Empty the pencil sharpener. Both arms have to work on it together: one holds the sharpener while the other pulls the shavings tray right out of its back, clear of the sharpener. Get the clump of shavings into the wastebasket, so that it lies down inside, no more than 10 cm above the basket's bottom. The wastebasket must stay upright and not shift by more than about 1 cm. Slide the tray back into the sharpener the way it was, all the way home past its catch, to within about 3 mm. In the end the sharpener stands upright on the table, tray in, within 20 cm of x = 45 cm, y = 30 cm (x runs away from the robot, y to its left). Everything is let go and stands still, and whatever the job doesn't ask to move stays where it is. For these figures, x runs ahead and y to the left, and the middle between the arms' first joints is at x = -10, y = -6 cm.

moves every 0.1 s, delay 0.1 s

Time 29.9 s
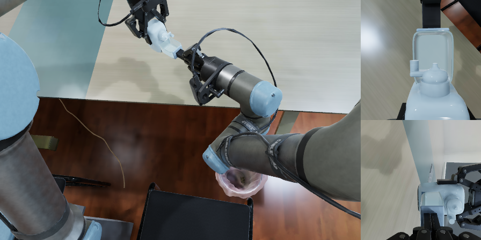C566 R485651371431525567482403518004 L468654388519597482430500428060

hold
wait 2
R499501502
R497502503
R495502504
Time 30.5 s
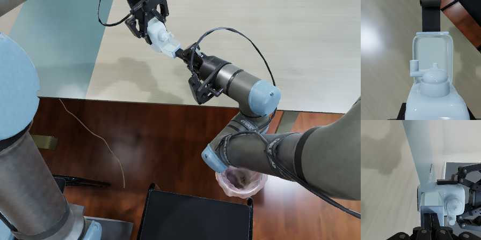C566 R485651372431525567482403518004 L468654388519597482430500428060

R495503505
R494502506
R493503507
R495502505
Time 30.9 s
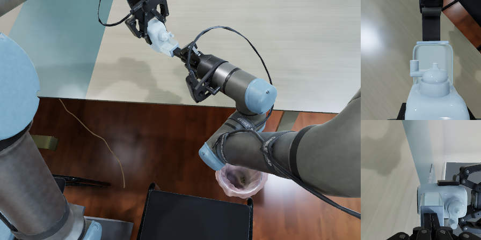C566 R483652374431525567482403518004 L468654388519597482430500428060

R495502505
R494502506
R495502505
R495502505
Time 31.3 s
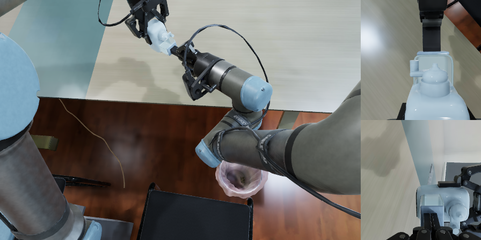C566 R480653376431525567482403518004 L468654388519597482430500428060

R495502505
R495502505
R495502505
R495502506
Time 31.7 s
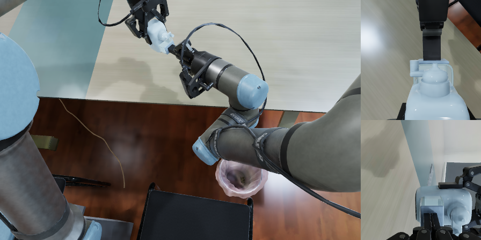C566 R479653377431525567482403518004 L468654388519597482430500428060

R496502505
R496502505
R494503506
R495502505
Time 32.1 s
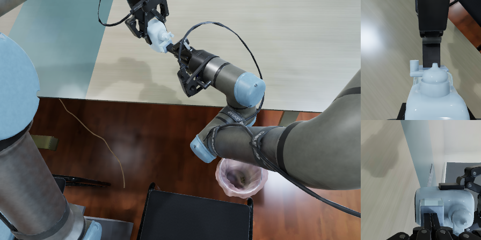C566 R477654379431525567482403518004 L468654388519597482430500428060

R496502504
R497502503
R496502504
R497501503
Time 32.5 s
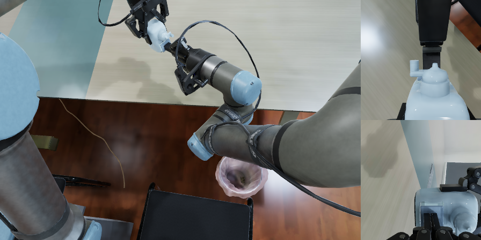C566 R476654381431525567482403518004 L468654388519597482430500428060

R499501501
hold
hold
hold
R500500500500500499514
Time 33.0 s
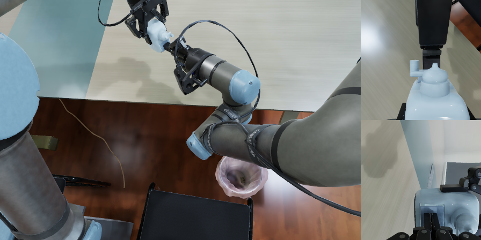C566 R475654381431525567482403518004 L468654388519597482430500428060

R500500500500500499510
R500500500500500500510
R500498500
hold
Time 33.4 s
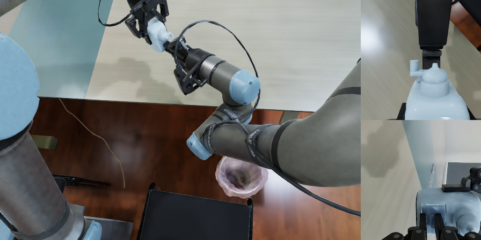C566 R475654381431525567482403518014 L468654388519597482430500428060

hold
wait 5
R506497494
R513494487
R523488477 L498512501504500503490
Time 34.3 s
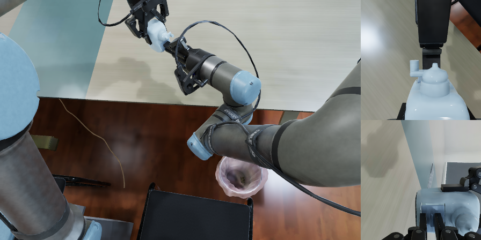C566 R477654379431526567482403518014 L468654388519597482430500428060

R528484473 L496523502507500507490
R530478471500500500528 L494539503511500511490
R528473472500500500528 L493545505512500513490
R526469474500500500540 L493545504510500511490
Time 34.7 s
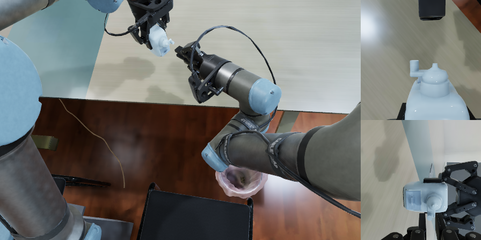C566 R486649371431526567481403518022 L467663389509599492430501428060

R525470475500500500540 L495537503507500508490
R519475480500500500540 L497528501503500504490
R515481484500500500532 L499525500
R507489492500500500519 L500518500
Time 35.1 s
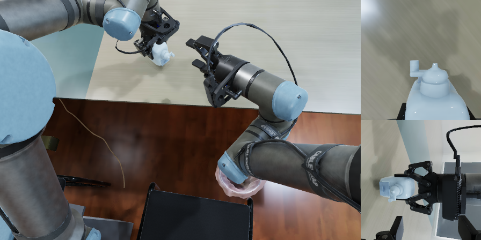C566 R495639362431526567481404518082 L465676390500600500430500429060

R503495496500500500505 L500514499
L500507499
L500504499
L500502500
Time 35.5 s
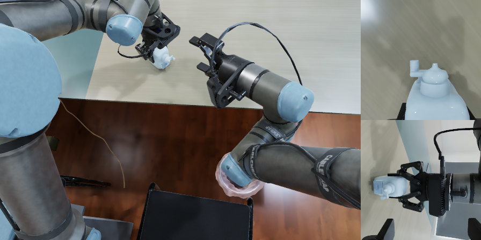C566 R496638361431526567481404518088 L465679390500600500430500429060

hold
hold
hold
L500501500500500500527
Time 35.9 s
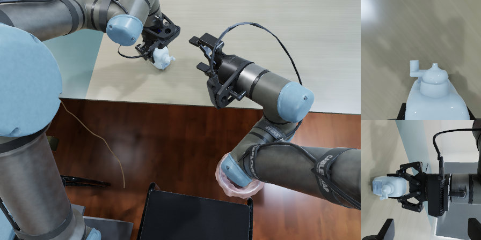C566 R496638361431526567481404518088 L465680390500600500430500428060

L500501500500500500527
L500501500500500500527
L499500500500500500520
L500500500500500500507
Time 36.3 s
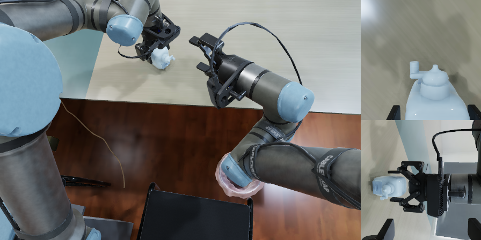C566 R496638361431526567481404518088 L465680390500600500430500428087

hold
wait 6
L500489500
L500479500
L500460500
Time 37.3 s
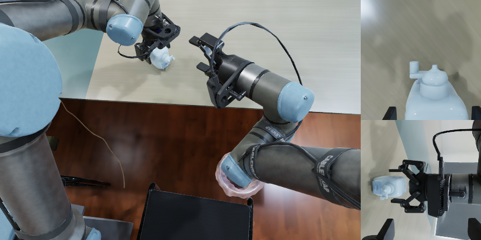C566 R496638361431526567481404518088 L465678390500600500430500428087

L500451500
L500445500
L500447500
L500457501
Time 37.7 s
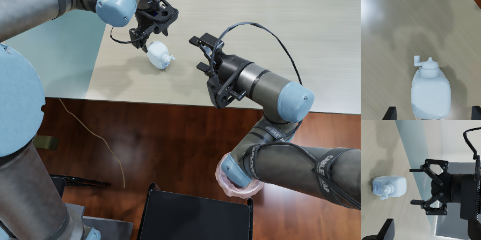C566 R496638361431526567481404518088 L465659390500600500430500428087

L500467501
L500484500
L500492500
hold
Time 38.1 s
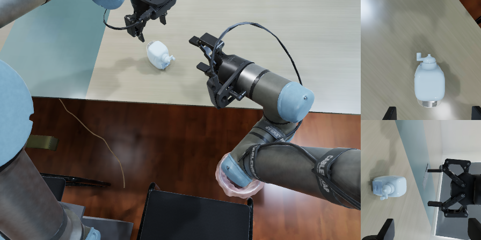C566 R496638361431526567481404518088 L465651390500600500430500428087

hold
hold
hold
hold
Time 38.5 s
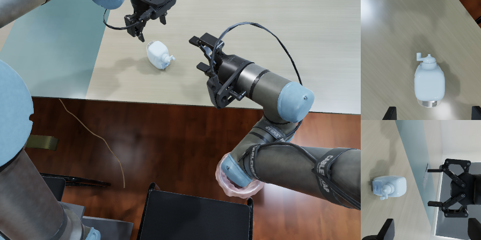C566 R496638361431526567481404518088 L465651390500600500430500428087

hold
hold
hold
hold
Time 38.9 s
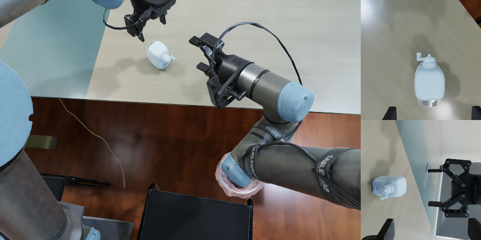C566 R496638361431526567481404518088 L465651390500600500430500428087

hold
hold
hold
hold
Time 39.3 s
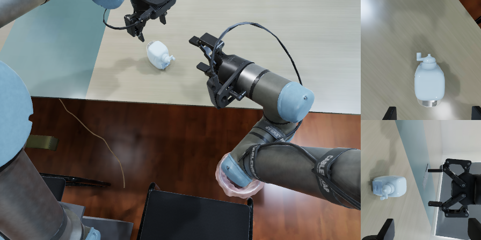C566 R496638361431526567481404518088 L465651390500600500430500428087

done
